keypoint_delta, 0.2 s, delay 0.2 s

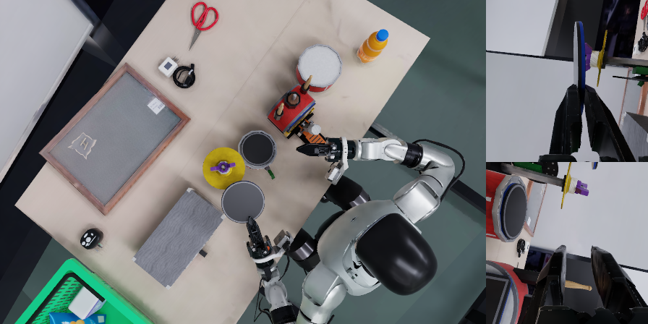R 149 1004 129, -100 1 0, -1 -97 -26, 26. L 15 1024 -52, -31 -30 90, -9 95 29, 6. Camera 1194, 0 100 10, 100 0 0

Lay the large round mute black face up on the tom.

R500500500500504501500496499 L510486598577500513574511516
